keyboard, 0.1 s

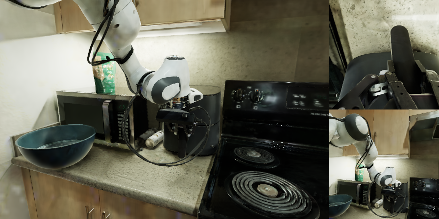R 77 291 757, 13 93 33, -93 0 36, 34. Camera 406, 0 22 98, 100 0 0

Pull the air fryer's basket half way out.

> a4 s10 x34
